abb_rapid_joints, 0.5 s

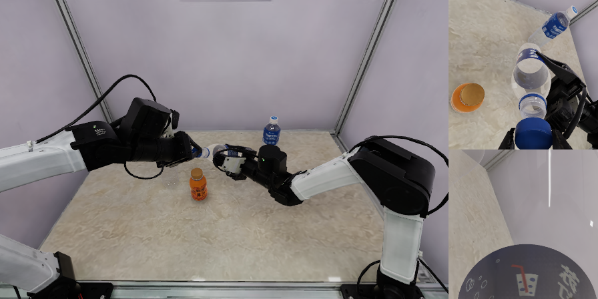R joints 49 110 55 51 3 -55, 368 0 175, 70 71 -8, 46 -36 82, 56. L joints -52 78 73 -30 -8 -50, 271 88 268, 60 -54 -59, -18 -81 56, 29. Camera -173 -1 652, 76 1 -65, 1 -100 -1
T_ROB_R: MoveAbsJ [48.7,110.2,54.9,51.2,3.0,-55.1], vmax, fine, tool0;
T_ROB_R: g_MoveTo 55.8;
T_ROB_L: MoveAbsJ [-51.8,78.3,72.7,-30.4,-8.2,-49.7], vmax, fine, tool0;
T_ROB_L: g_MoveTo 28.6;

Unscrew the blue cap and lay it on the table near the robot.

T_ROB_R: MoveAbsJ [45.6,125.8,77.4,43.0,1.3,-29.8], vmax, fine, tool0;
T_ROB_R: g_MoveTo 45.4;
T_ROB_L: MoveAbsJ [-55.6,89.0,75.7,-46.4,-4.8,-36.3], vmax, fine, tool0;
T_ROB_L: g_MoveTo 17.8;
